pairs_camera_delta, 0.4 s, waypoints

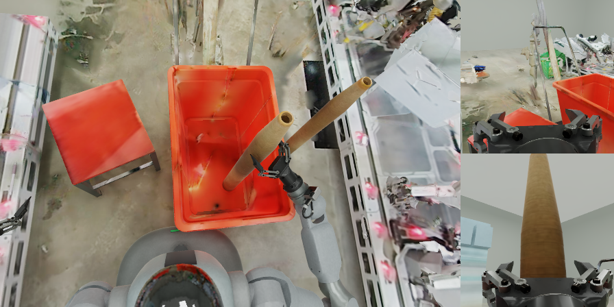R 94 -29 851, -62 -71 -35, 62 -71 33, 97. L -593 103 756, 29 -78 56, 93 37 3, 97. Camera 1533, 17 -29 -94

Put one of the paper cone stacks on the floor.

R: position x=-8 y=-5 z=+0 rotation rx=+0.2 ry=+0.1 rz=-0.2 grip=-4
